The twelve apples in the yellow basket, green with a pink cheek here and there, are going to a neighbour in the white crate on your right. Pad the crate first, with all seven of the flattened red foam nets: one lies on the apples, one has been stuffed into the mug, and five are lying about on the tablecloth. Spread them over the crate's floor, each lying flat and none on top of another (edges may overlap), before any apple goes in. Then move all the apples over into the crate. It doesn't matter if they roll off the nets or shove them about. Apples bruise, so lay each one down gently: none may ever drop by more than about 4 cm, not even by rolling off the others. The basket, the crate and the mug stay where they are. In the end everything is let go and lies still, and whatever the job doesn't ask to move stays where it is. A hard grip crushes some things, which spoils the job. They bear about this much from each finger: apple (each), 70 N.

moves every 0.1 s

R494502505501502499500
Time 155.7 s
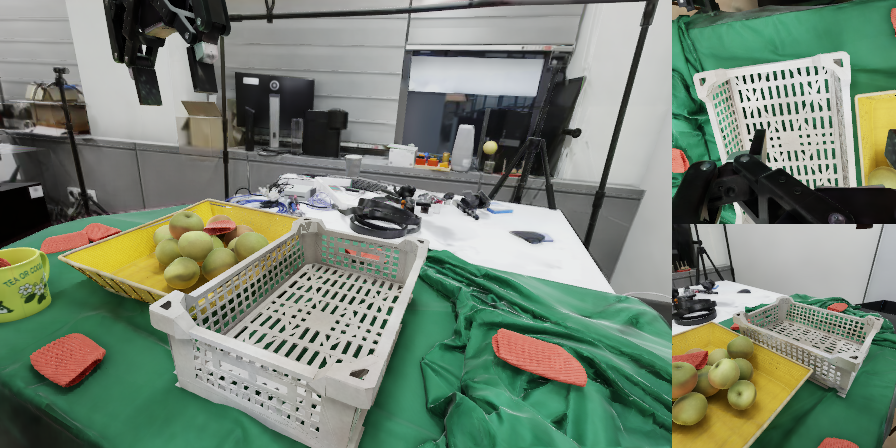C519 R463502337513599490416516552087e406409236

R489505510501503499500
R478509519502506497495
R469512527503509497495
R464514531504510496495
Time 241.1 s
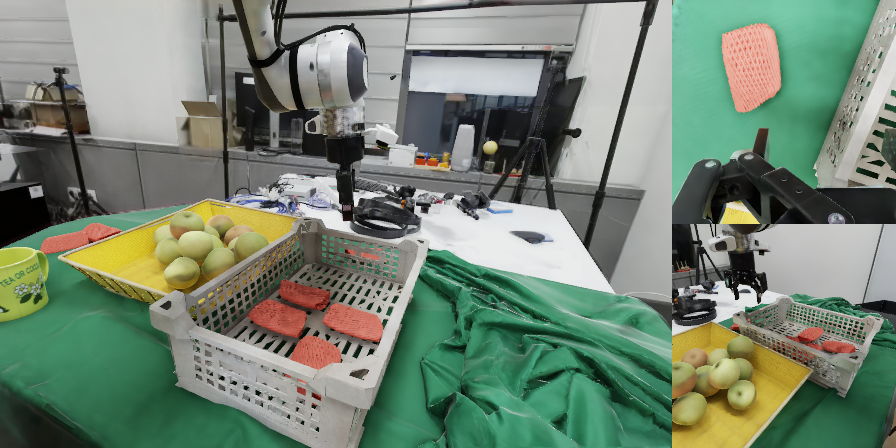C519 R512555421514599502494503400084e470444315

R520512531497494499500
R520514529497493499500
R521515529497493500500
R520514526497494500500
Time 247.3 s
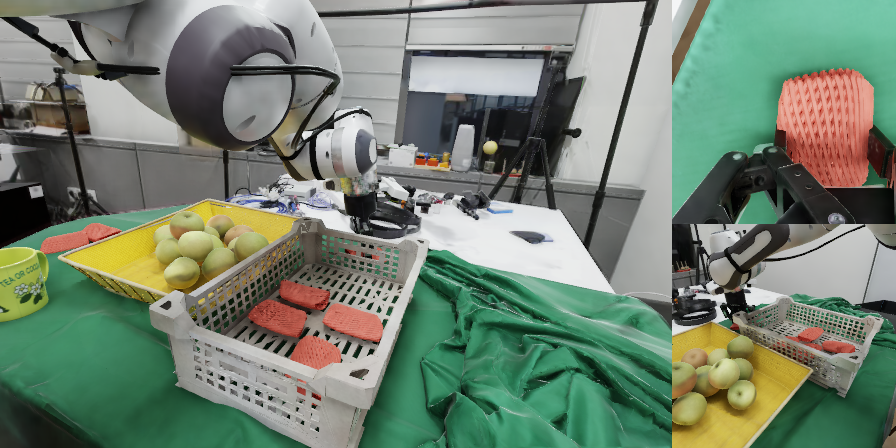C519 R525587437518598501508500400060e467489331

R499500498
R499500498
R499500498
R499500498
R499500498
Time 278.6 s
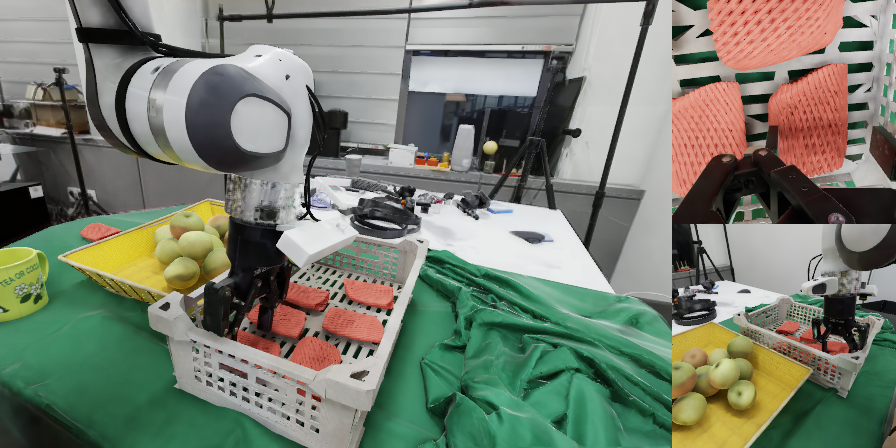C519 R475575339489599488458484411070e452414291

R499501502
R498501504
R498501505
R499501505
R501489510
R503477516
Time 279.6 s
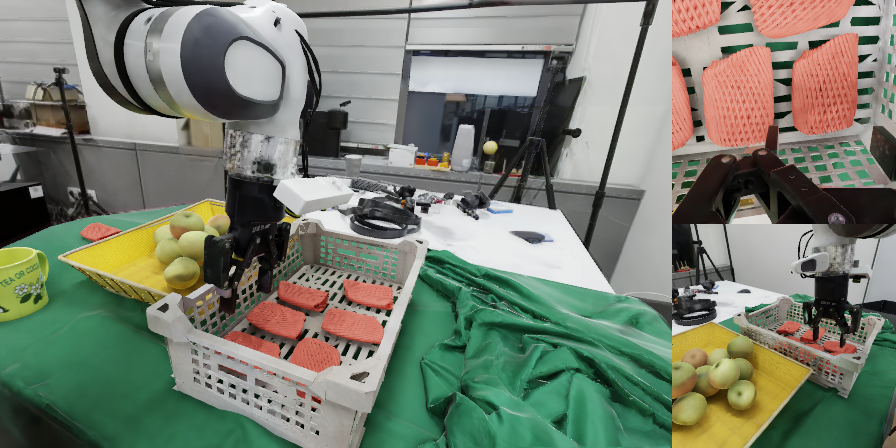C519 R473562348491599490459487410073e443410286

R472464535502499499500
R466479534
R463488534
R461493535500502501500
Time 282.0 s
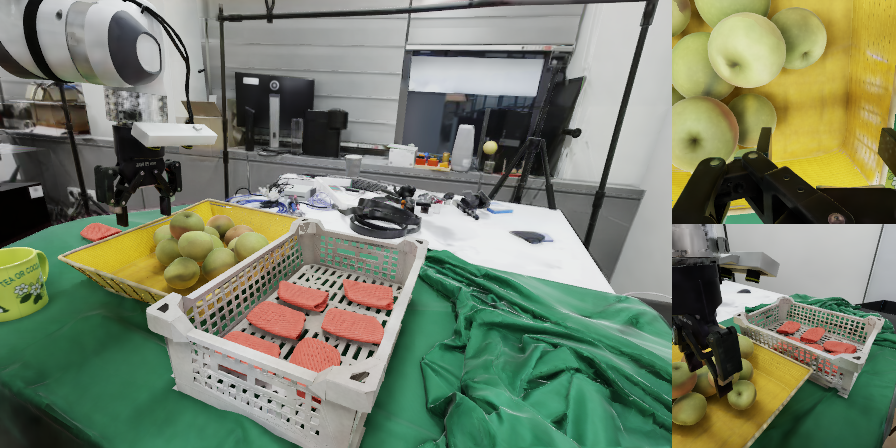C519 R416554394495600498459496409080e434415303

R472501529
R471502530498501499506
R471503532499502499506
R468504535499502498505
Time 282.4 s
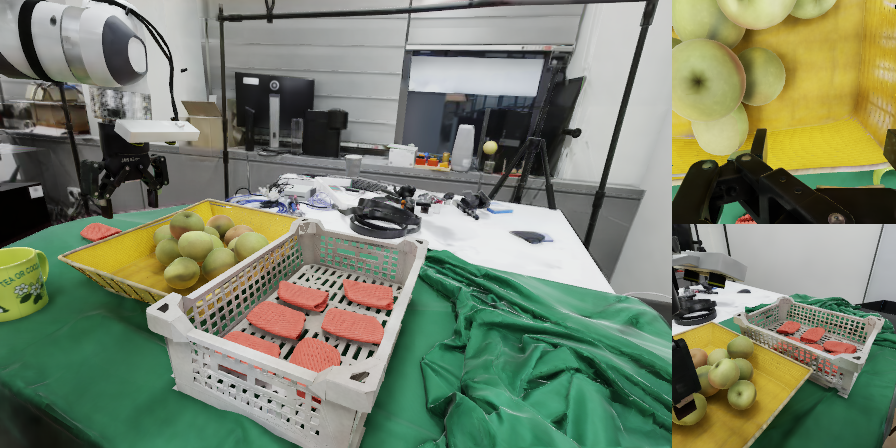C519 R406554401495600499459497409086e432419309

R475504529
R474505530
R473505532
R469506536499502498500
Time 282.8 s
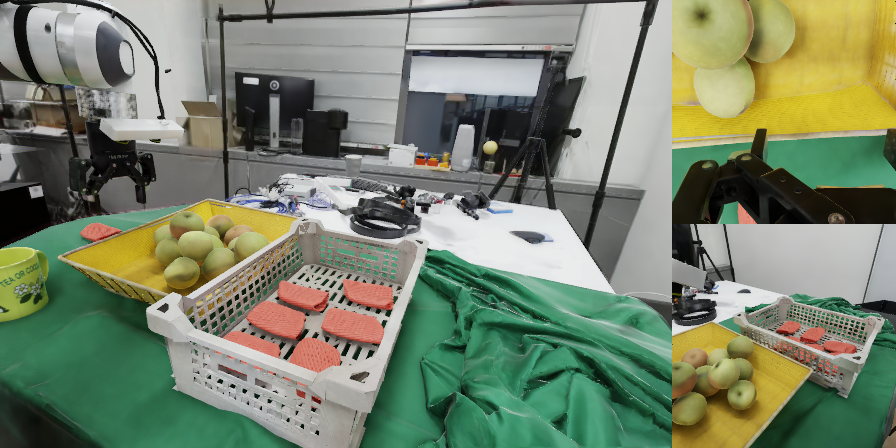C519 R396554408495600499459497409086e430423314

R475506531
R474507531
R473508532499502498500
R470508536499502498500
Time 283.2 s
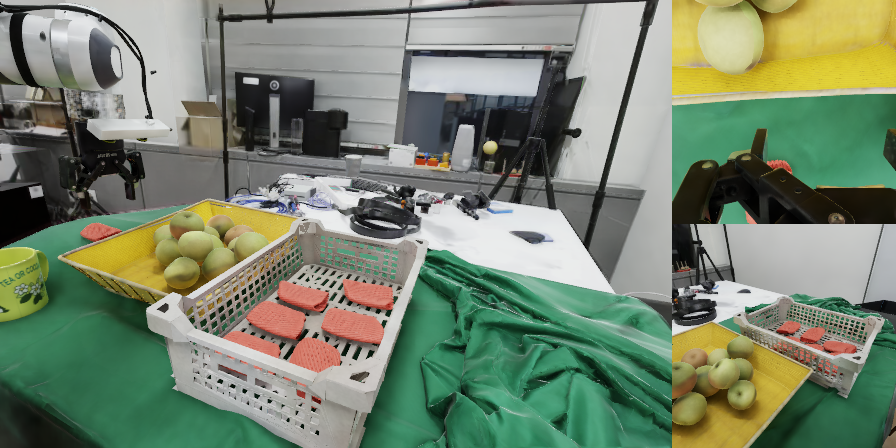C519 R386555415496600501459499409086e426428320

R476507531499502498500
R474509532498502498500
R474510533499502498500
R470510536499502498500
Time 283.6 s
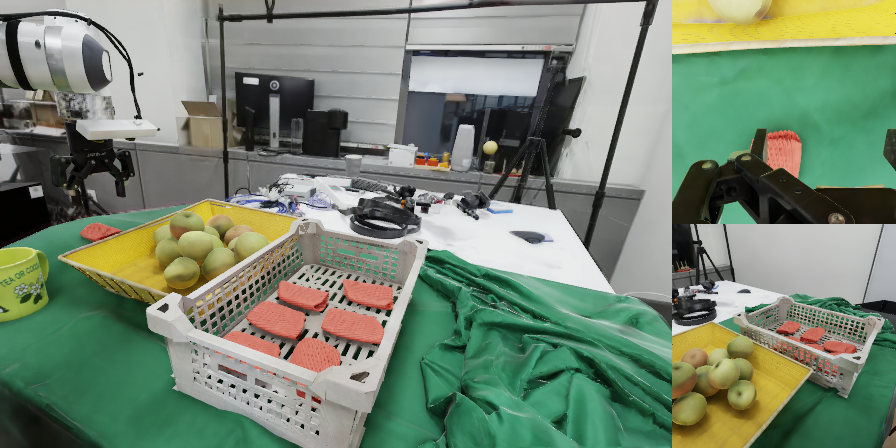C519 R377556422496600501459500409086e422434325

R476510531499502498500
R475511532499502497500
R477511532499503497500
R478511531499503497500
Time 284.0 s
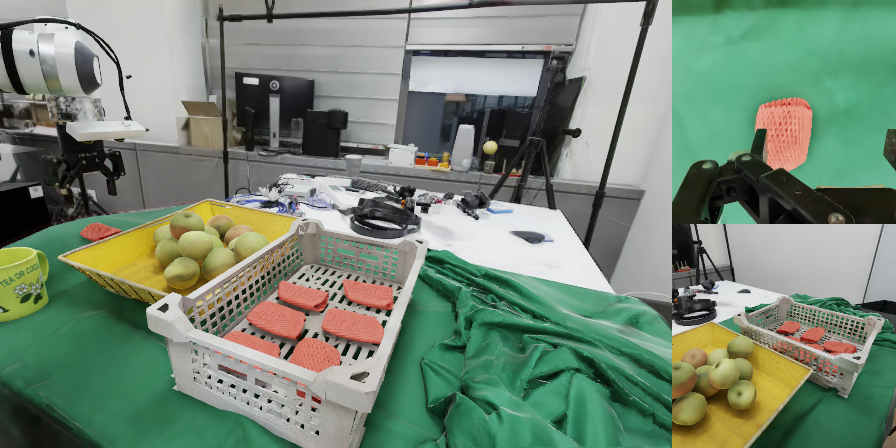C519 R367557429497600502459501409086e417441330

R480511529499503497500
R485510525499502498500
R490509522499502498500
R494508519499503498500
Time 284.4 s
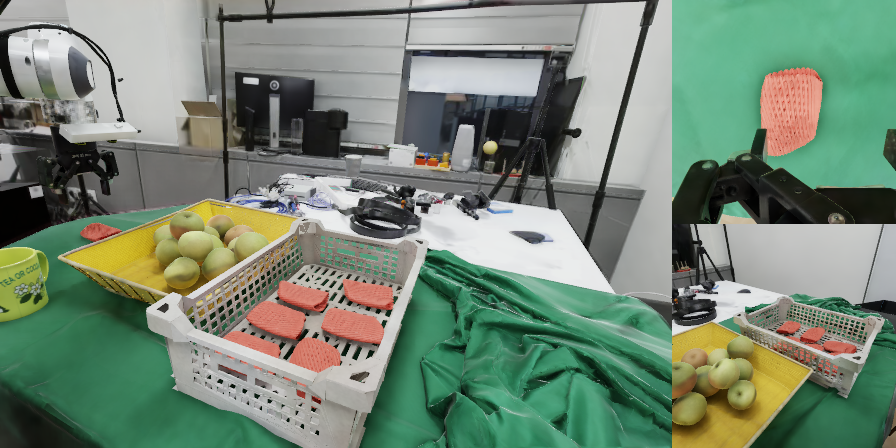C519 R361559434497600503459501409086e413447333

R496507517498503497500
R497506515498503497500
R497506514499502497500
R497506513499502498500
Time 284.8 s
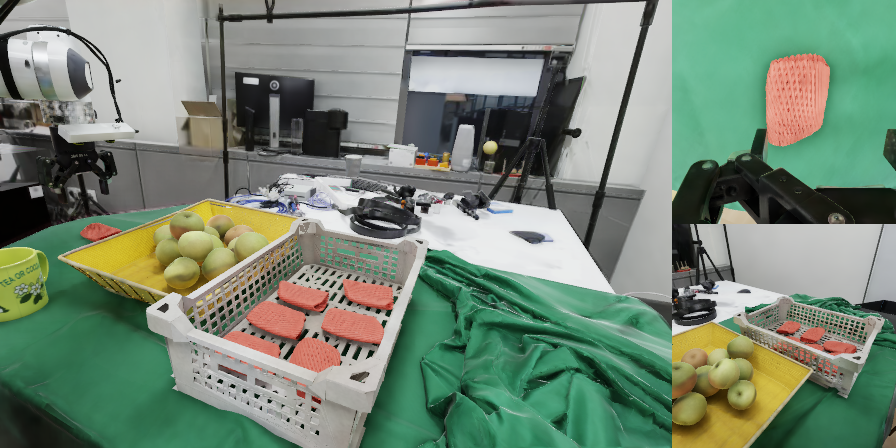C519 R358559437497600503459501409086e411451335

R498507512499502498500
R500507510499502498500
R503506508499502497500
R505505507498503497500
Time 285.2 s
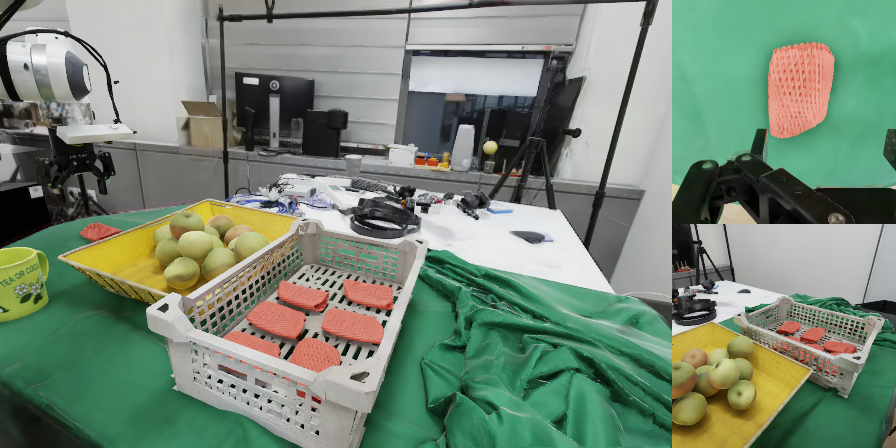C519 R356560438497600503459502409086e409454335

R506504505498503497500
R507504505498503498500
R507504504499502498500
R506504504
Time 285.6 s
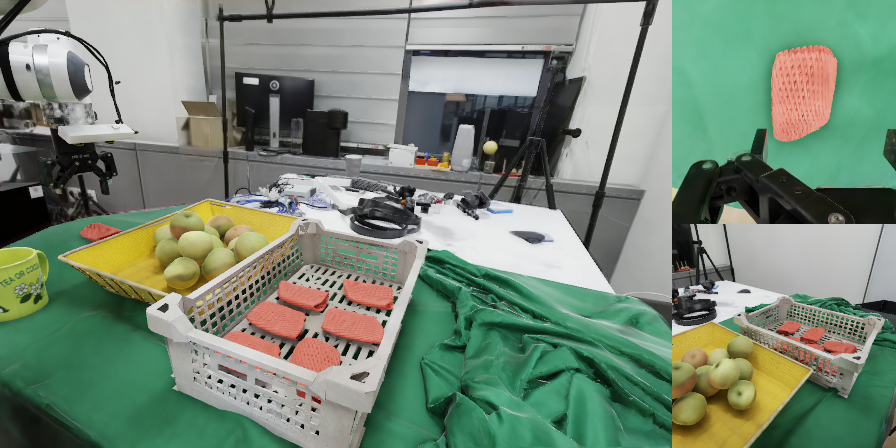C519 R357561439498600502458501409086e409455336

R503503503
R501502501
hold
hold
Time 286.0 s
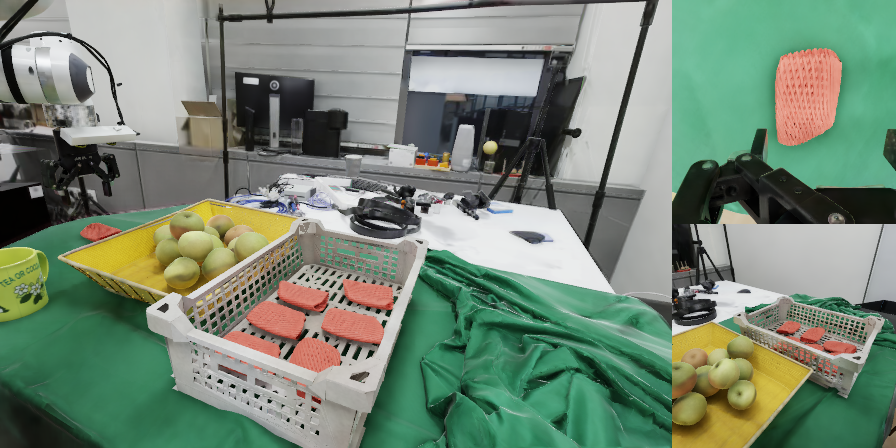C519 R358561440499600502457502410086e408456336

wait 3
R503510500500501499500
R504520500
R505533501501502498500
R504539502501502498500
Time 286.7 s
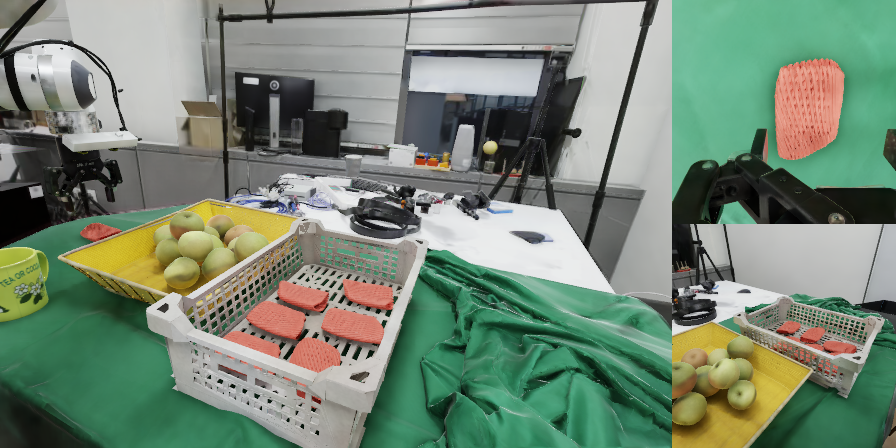C519 R360566439502600501456502410086e408458337

R501534504502502499500
R498530506503501500500
R497524507503501501500
R497520507503500502500
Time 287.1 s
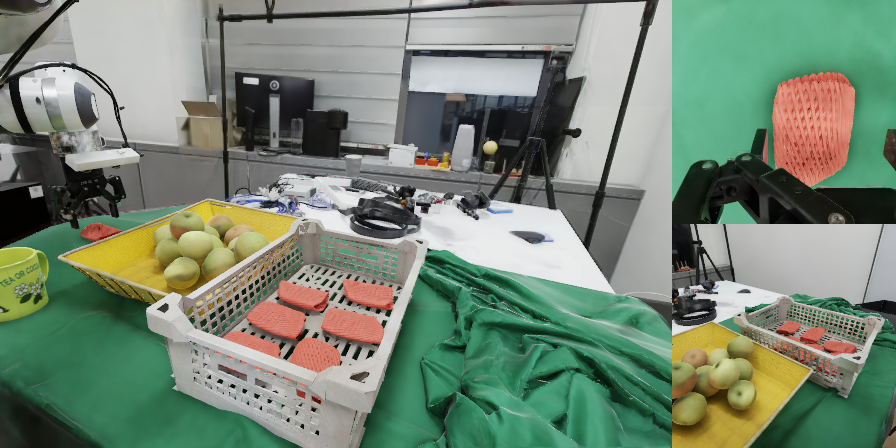C519 R360576439504600501455503411086e407463338

R497515507503500502500
R497513507
R497512507
R496512506
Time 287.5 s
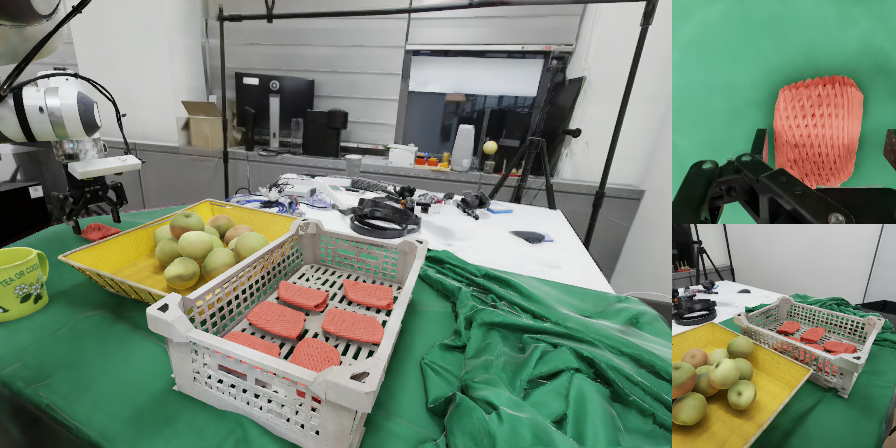C519 R361579439503600501455503411086e407465339

R496512506
R496512506
R497512506
R497509506
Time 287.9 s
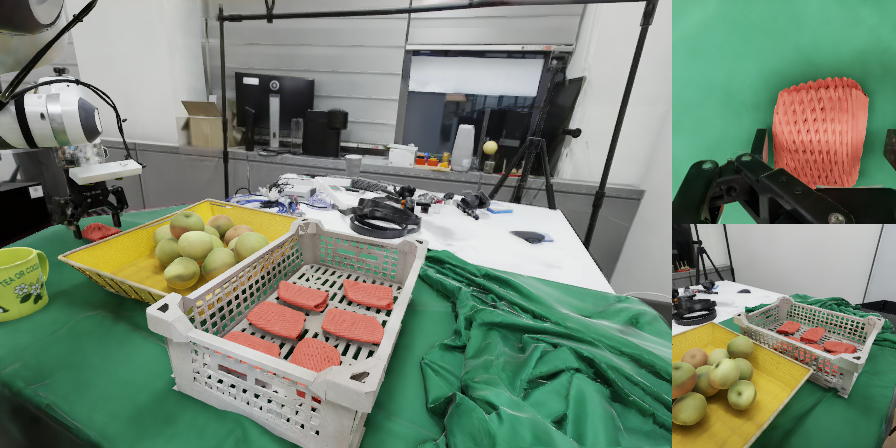C519 R361582439503600501455503411086e406467339

R497507506
R497504506
R497503505
R497502505
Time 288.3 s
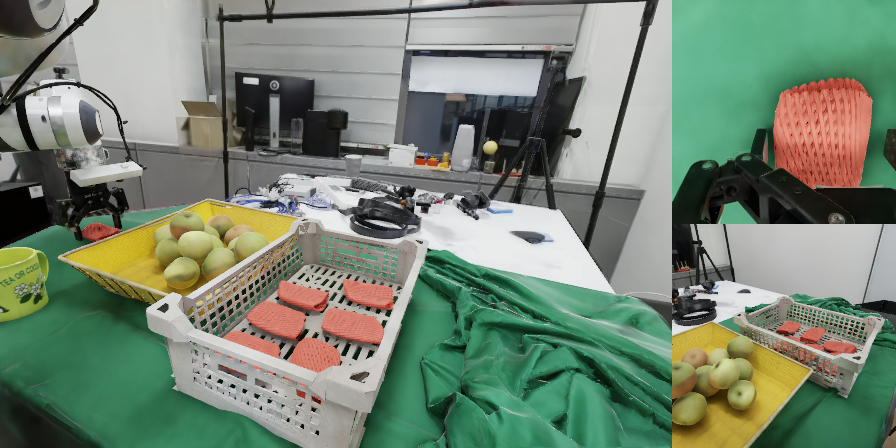C519 R361583439503600502455503411086e406468339

R497502505
R497502503
R498502502
R499501501500500500460
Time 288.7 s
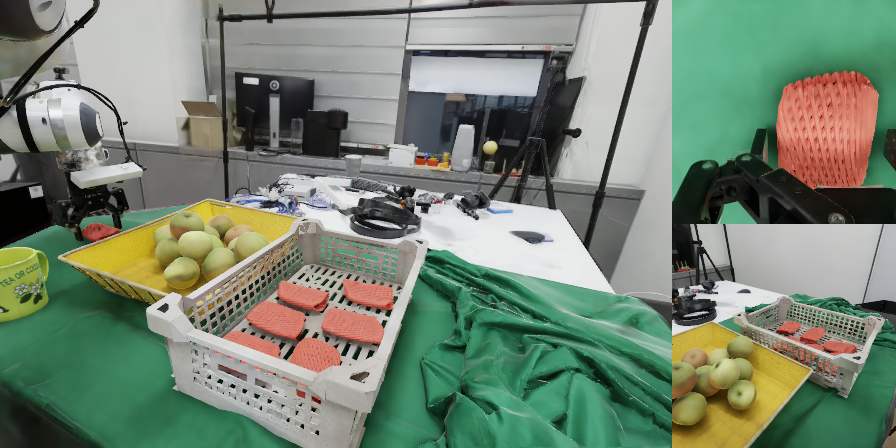C519 R360583440502600503455504411085e406469339

R500500500500500500460
R500500500500500500460
R500499500500500500460
R501500500500500500460
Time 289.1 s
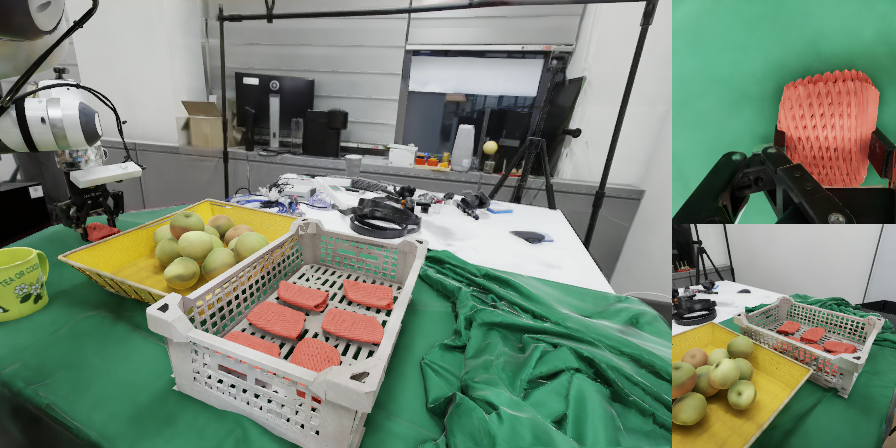C519 R359583441502600504455504411060e406469339

R502502499499500500460
R502502499499500500460
R502502499499500500460
R502502499
R502502498
R502502498
R501502498
R501502498
R501502498
R501501498
R501501498
R501501498
